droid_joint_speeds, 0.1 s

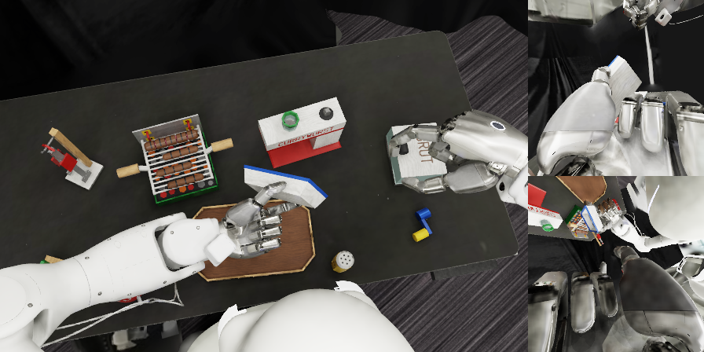R joints 111 -87 -11 114 -65 26 15, 382 -183 399, -8 74 -67, -95 -27 -18, 33, tips -42 -80 200, -40 -122 201, -17 -80 100, 3 -81 93, 21 -87 83. L joints 74 -43 -24 100 58 18 -10, 393 -29 236, 28 -81 51, -17 -57 -81, 68, tips -43 66 201, -44 148 201, -12 80 100, 8 81 93, 26 87 83. Camera 179 44 1070, 30 -3 -95, -9 -100 0

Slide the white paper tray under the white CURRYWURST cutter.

[0.00, 0.00, 0.00, 0.00, 0.00, 0.00, 0.00, 0.65, 0.000, 0.000, 0.000, 0.000, 0.000, 0.000, 0.000, 0.000, 0.000, 0.000, 0.000, 0.000, 0.000, 0.000, 0.000, -0.07, 0.31, 0.14, -0.47, -1.20, 0.73, 0.66, 0.75, 0.000, 0.000, 0.000, 0.000, 0.000, 0.000, 0.000, 0.000, 0.000, 0.000, 0.000, 0.000, 0.000, 0.000, 0.000]
